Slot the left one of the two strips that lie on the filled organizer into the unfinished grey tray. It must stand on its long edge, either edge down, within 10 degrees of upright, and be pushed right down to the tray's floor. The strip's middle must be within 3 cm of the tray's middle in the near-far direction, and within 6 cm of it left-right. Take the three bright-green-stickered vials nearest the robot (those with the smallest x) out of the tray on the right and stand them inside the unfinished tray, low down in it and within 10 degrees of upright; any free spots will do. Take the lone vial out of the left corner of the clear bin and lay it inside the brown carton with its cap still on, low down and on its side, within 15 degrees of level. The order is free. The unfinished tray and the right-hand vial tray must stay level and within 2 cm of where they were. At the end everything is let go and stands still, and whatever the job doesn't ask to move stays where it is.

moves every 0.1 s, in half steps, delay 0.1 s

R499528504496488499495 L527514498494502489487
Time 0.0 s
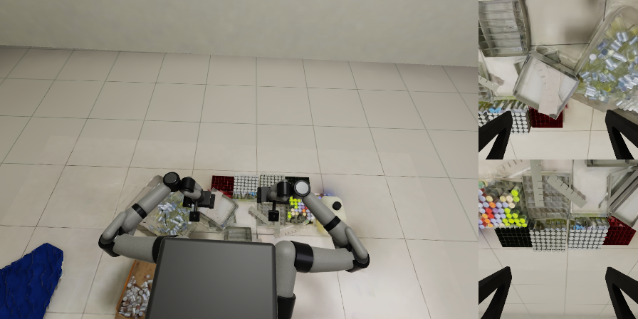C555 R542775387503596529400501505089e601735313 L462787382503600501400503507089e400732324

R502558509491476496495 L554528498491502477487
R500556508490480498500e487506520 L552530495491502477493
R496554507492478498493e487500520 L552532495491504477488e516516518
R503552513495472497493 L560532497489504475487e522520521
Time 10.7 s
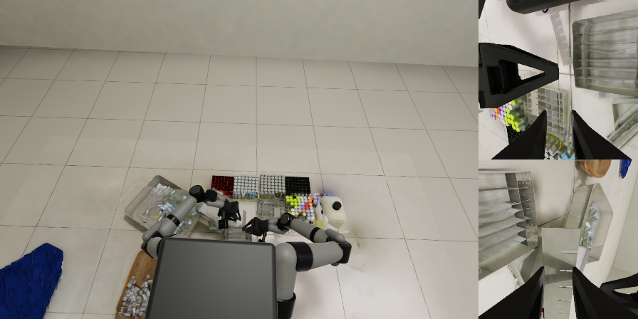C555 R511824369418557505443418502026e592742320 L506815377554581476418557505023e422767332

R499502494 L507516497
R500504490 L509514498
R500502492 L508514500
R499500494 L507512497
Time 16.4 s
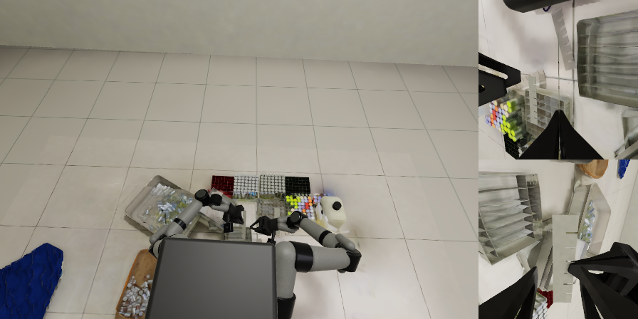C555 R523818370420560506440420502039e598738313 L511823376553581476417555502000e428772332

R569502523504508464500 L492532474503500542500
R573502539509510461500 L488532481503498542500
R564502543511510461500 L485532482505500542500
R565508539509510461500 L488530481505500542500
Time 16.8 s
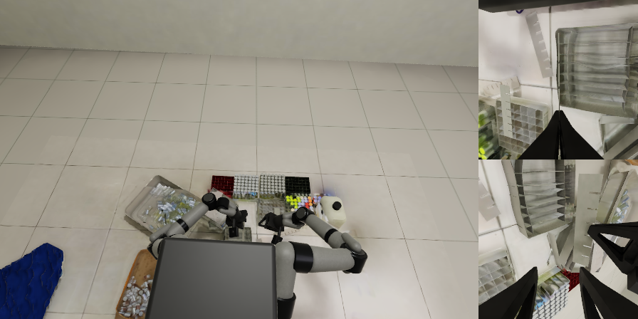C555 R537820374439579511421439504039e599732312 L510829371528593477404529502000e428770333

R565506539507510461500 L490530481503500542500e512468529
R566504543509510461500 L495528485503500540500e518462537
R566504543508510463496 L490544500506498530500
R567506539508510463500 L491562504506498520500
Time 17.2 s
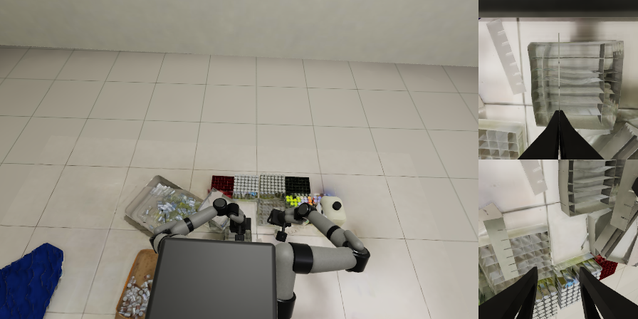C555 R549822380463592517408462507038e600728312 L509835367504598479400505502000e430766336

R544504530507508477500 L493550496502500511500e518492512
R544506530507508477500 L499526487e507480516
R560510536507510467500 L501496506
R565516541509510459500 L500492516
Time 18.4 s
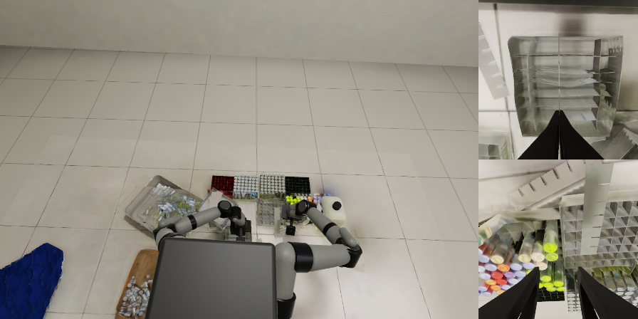C555 R573836394504597525401500515036e596736317 L507842366499598480400499502000e433761341

R508522512 Le504480511
R505514515
R505510515
R503510513
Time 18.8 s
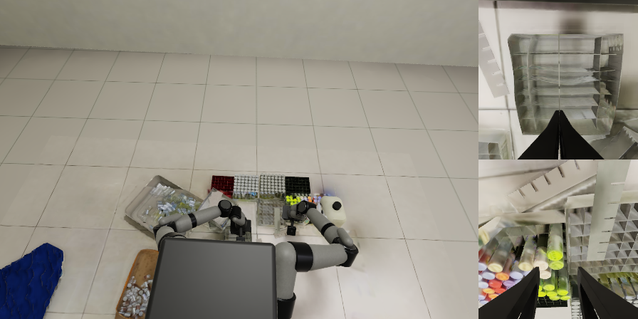C555 R574840394504597525401500515036e595739319 L507842367499598480400499502000e433759342

R504508511
R504510511
R506508511
R504504511
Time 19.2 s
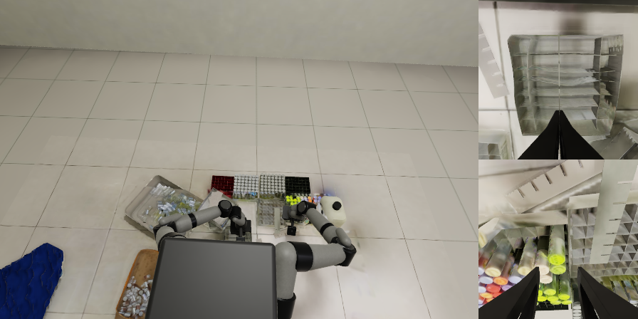C555 R575842395504597525401500515036e594741319 L507842367499598480400499502000e433759342

R500500508 Le503490507
R500498508 Le503490507
R500498508
R500498508 L501498504
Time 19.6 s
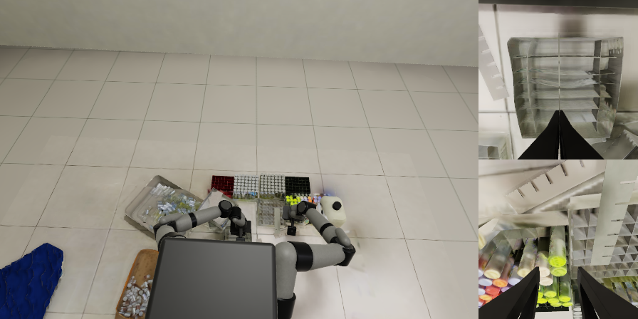C555 R575843395504597525401500515036e594741320 L507842366499598480400499502000e433758343

R500496510
R502496509
R502496509
R502496509
R502496509
R502496509
R503498507
R501500504
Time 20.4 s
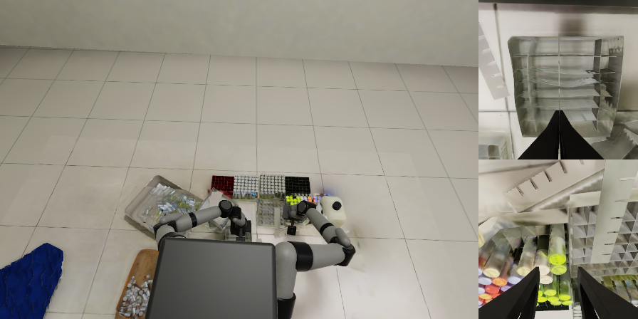C555 R575843396503597525401499515036e594742320 L507842366499598480400499502000e433758343

hold
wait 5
L500504500
L500510498
L501512496
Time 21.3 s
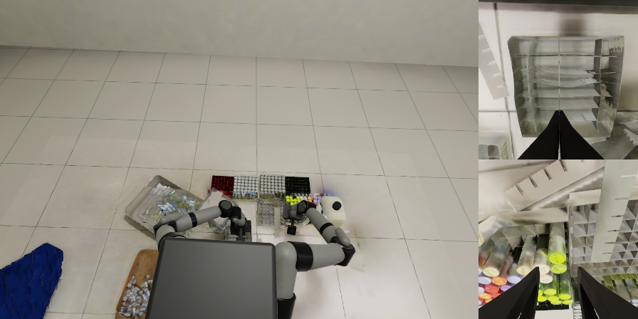C555 R575843396503597525401499515036e594742320 L507843367499598480400499501000e434758343

L501508496
L501510494
L501514496
L501516494
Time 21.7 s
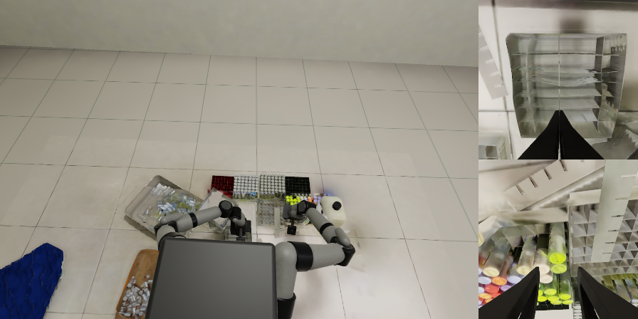C555 R575843396503597525401499515036e594742320 L507844367499598480400499501000e434759343

L501510494
L501510494
L501514496
L501514494
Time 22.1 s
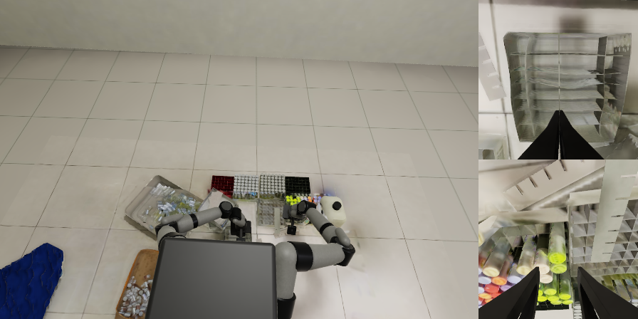C555 R575843396503597525401499515036e594742320 L507847367499598480400499501000e435760342

L502512492
L502512492
L499510494
L499506494
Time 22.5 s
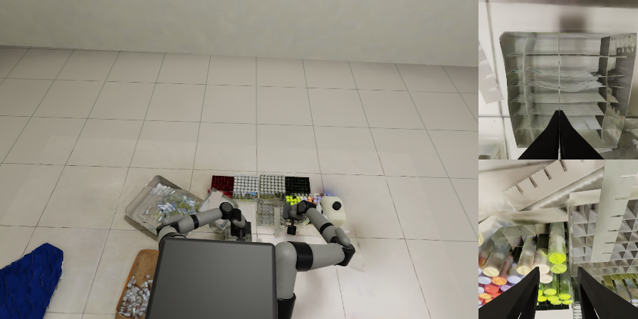C555 R575843396503597525401499515036e594742320 L507849367499598480400499501000e436761342

L501502496
L503502495
L501502496
L501502496
L501502496
L501502494
L501500496
L501502496
L501500496
L501502496
L501500496
L501500494
L501500496
L499502496
L501502496
L501500496
L501500496
L501500496
L501500496
L501500496
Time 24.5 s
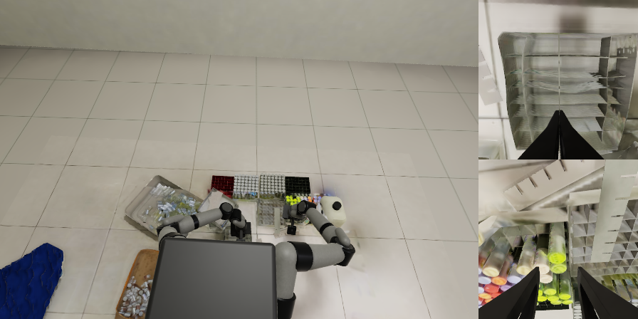C555 R575843396503597525401499515036e594742320 L508849366499598480400499501000e436761342

hold
hold
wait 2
L498504498
L498508498
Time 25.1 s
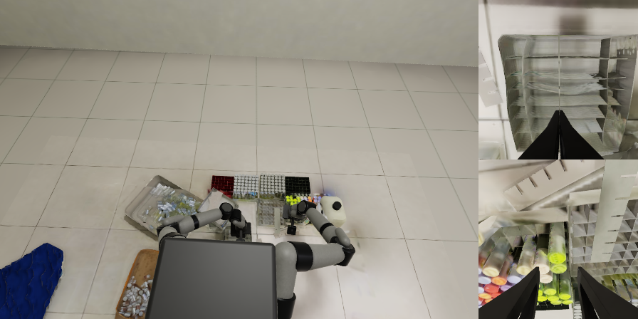C555 R575843396503597525401499515036e594742320 L507849366499598480400499502000e436761342

L501510496
L503510497
L502512498
L502514498
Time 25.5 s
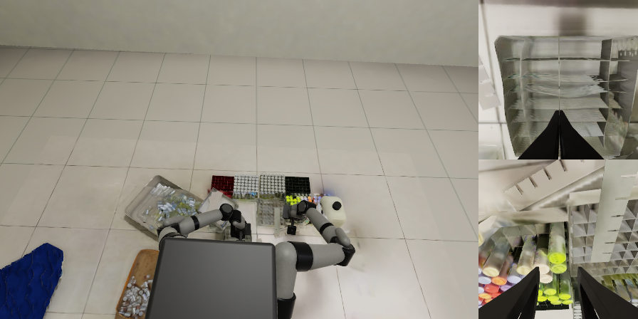C555 R575843396503597525401499515036e594742320 L507851366499598480400499502000e436762342

L502512500
L502512498
L504512501
L502512498
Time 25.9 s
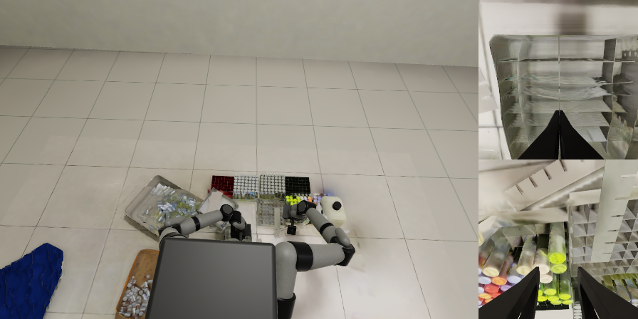C555 R575843396503597525401499515036e594742320 L507854366498598480400499502000e437763341

L502510498
L502512500
L502512500
L502512500
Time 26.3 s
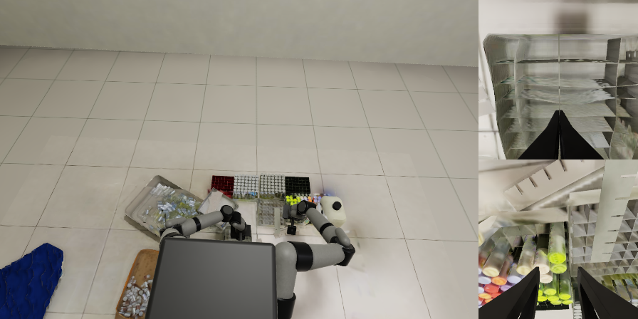C555 R575843396503597525401499515036e594742320 L507856366498598480400499502000e439764341

L504512499
L502512500
L502512498
L502512500
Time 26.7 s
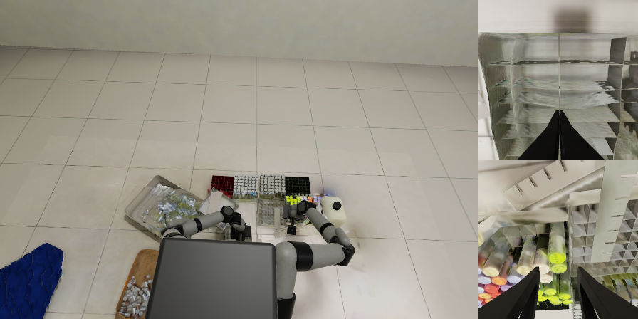C555 R575843396503597525401499515036e594742320 L507858366498598480400499502000e440765341

L504508499
L504508499
L504508501
L502506500
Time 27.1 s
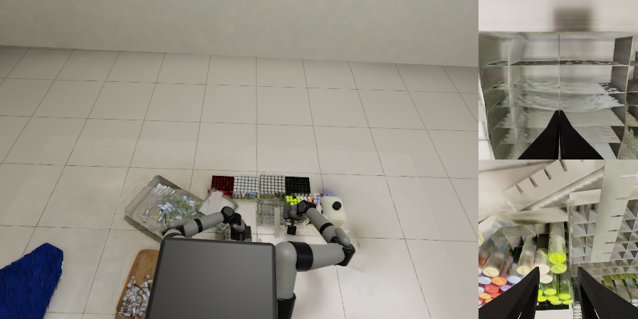C555 R575843396503597525401499515036e594742320 L507860366499598480400499502000e441766341

hold
hold
hold
hold
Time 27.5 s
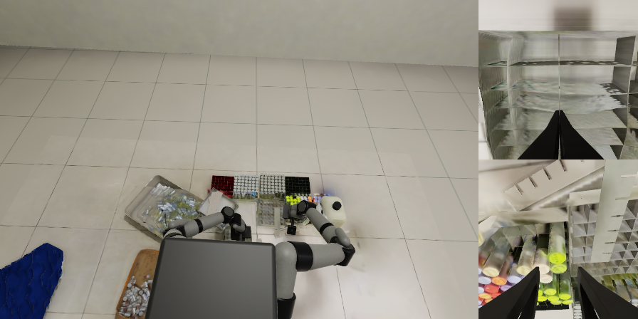C555 R575843396503597525401499515036e594742320 L508860366499598480400499502000e441766341

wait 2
L500500500500500500514
L500500500500500500514
L500498500500500500511
L500494500
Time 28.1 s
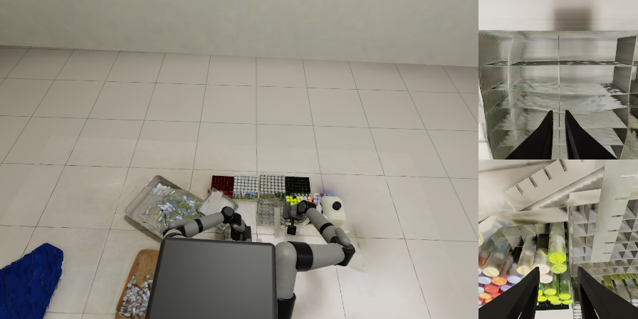C555 R575843396503597525401499515036e594742320 L508860366499598480400499502013e441766341

L500480500
L498466500
L493450505508486502500
L483444511516470502500
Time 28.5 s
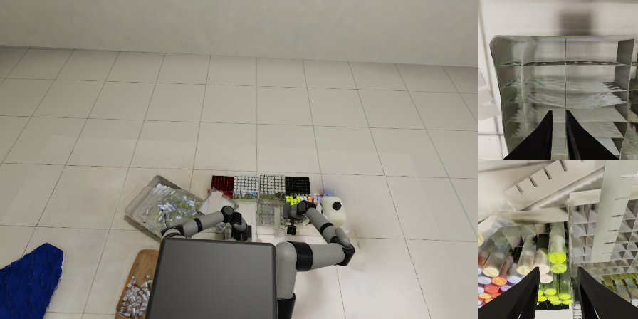C555 R575843396503597525401499515036e594742320 L510854366502598482400502498013e437764340

L478444505516466502500
L472448504516464503500
L474448505516464502500
L475448503516464502500
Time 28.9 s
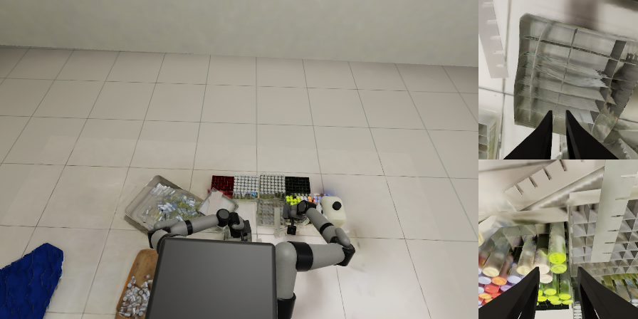C555 R575843396503597525401499515036e594742320 L508842368507600495404506473013e426760337

L467456509518464504500
L465462509518466502500
L454470512511464505500
L448476515505460505500
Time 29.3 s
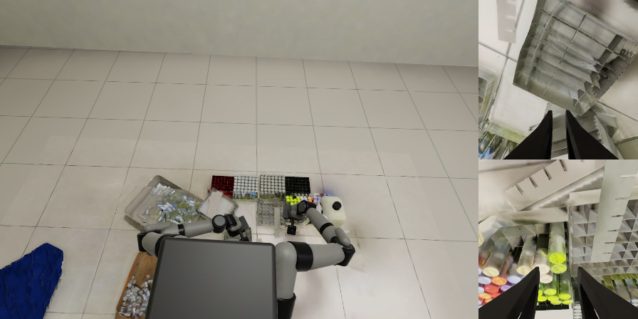C555 R575843396503597525401499515036e594742320 L503833371507599509413510451013e418757333

L436486519503458507500
L434492518503460505500
L427498523503460505500
L427498523503460505500
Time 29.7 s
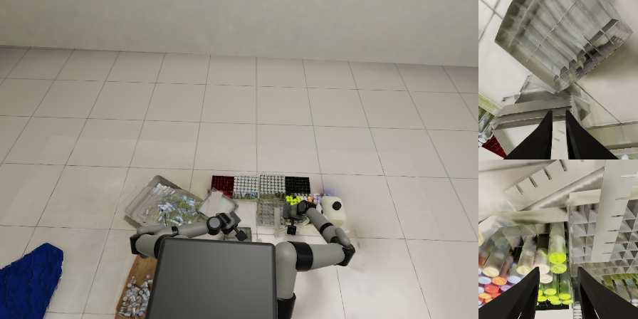C555 R575843396503597525401499515036e594742320 L490831376501599513430509429013e413754330

L427500523501458504500
L432498522501458504500
L432498522501458504500
L434498518502460502500
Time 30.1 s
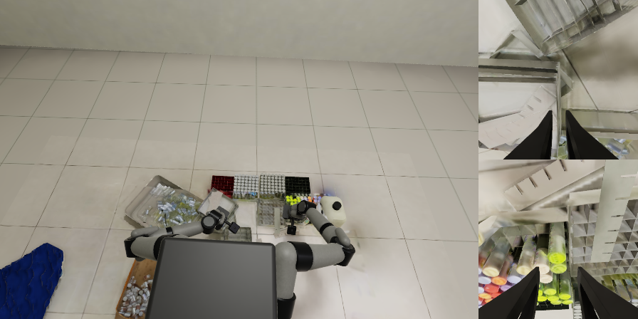C555 R575843396503597525401499515036e594742320 L477831382494599515453510412013e410753327

L432498520502460502500
L431500517502460502500
L432500522502458502500
L430500521502458502500
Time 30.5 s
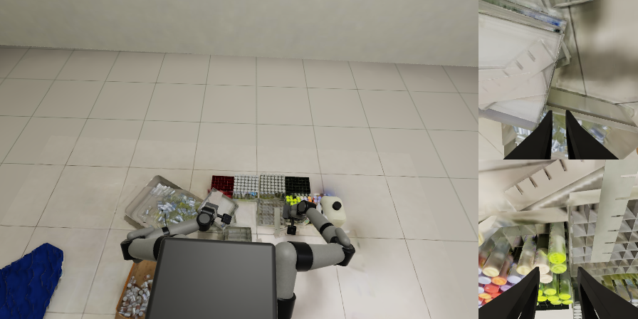C555 R575843396503597525401499515036e594742320 L464830387489598515478512403013e408753325

L430500519501460504500
L429504515501458504500
L430504511501458504500e496512491
L430502509502458502500
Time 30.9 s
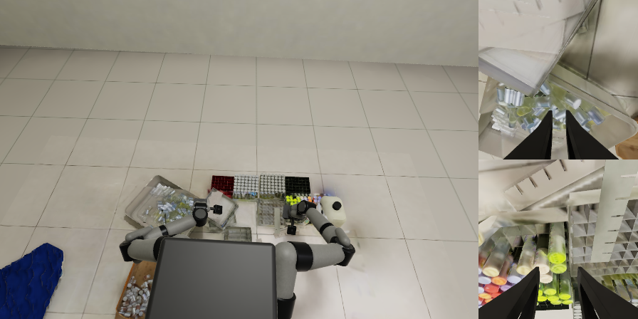C555 R575843396503597525401499515036e594742320 L450829393483597514506516401013e407754324

L429504505502462500500
L424504502502464498500
L441506497502474498500
L442506493505478497507
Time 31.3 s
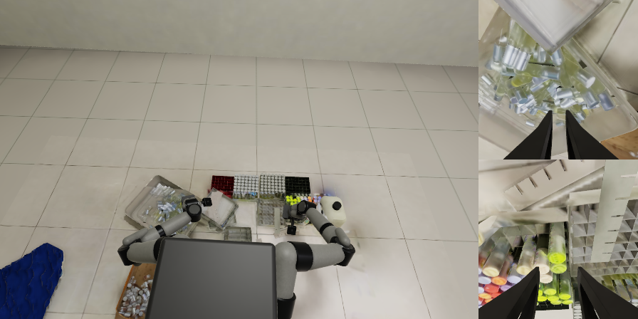C555 R575843396503597525401499515036e594742320 L437828395479597513529519406013e405756321

L436506492505476495507
L428504492505474495500
L431506487505474495505
L432506485506474493500
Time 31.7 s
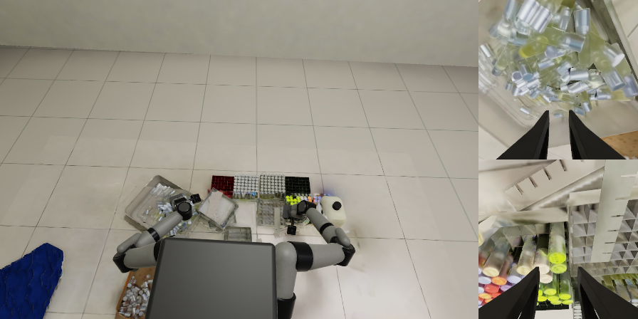C555 R575843396503597525401499515036e594742320 L424828396481597516545523414020e402758315

L432508483506476493500
L433510481506476493505
L437512480504476493500
L440510485504478493500
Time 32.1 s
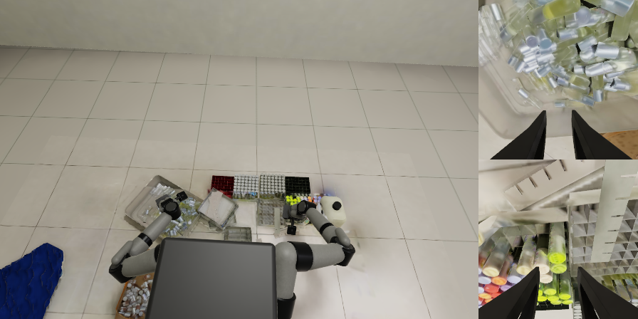C555 R575843396503597525401499515036e594742320 L409828395482597519561526425026e400761308

L437508488506478493500
L433508487506474493500
L438512484506476493500
L443516489506476491508
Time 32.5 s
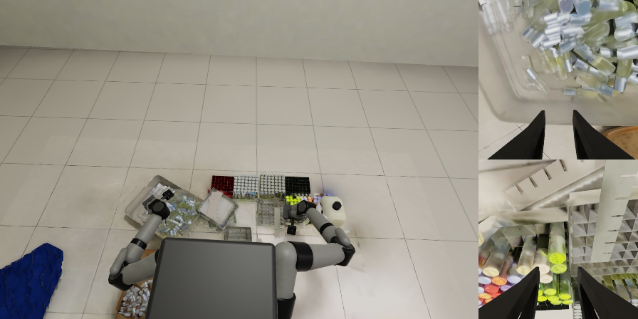C555 R575843396503597525401499515036e594742320 L395827394482596522573528438026e400765302

L436518492508474492508
L448516493506476491505
L457530499506482493500
L460546505506486493500
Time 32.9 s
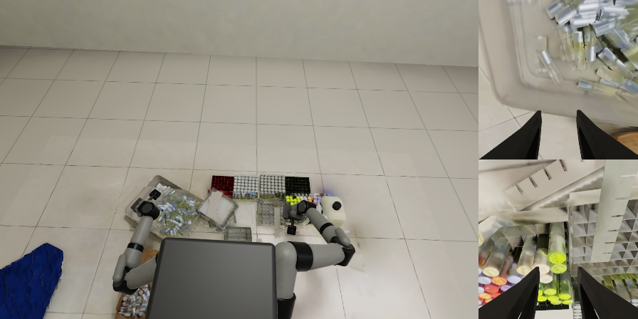C555 R575843396503597525401499515036e594742320 L383831393482595524583528451034e403770300

L468540505503488495500
L482540515503494497500
L490544525
L494554517
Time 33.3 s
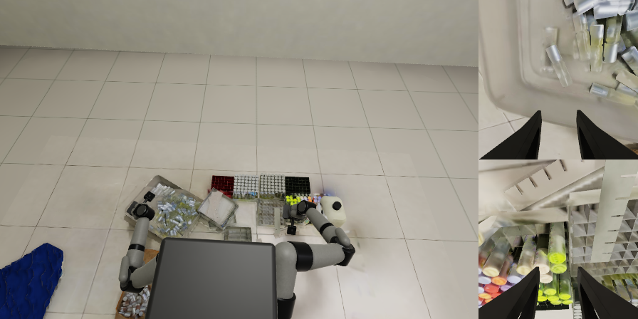C555 R575843396503597525401499515036e594742320 L376840395482595525586527457034e407774302

L502534511
L503524513
L500520518
L499526512
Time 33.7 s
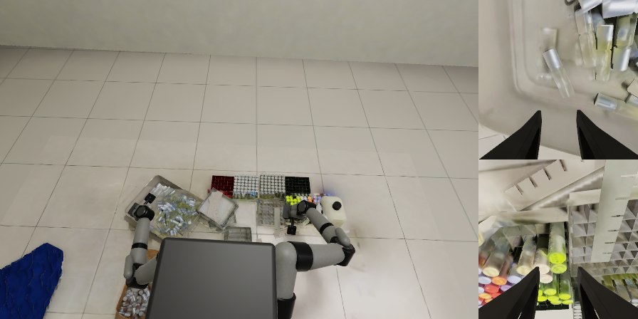C555 R575843396503597525401499515036e594742320 L375847396483595525586527457034e410776306

L505524507
L504516511
L504512511
L504510509
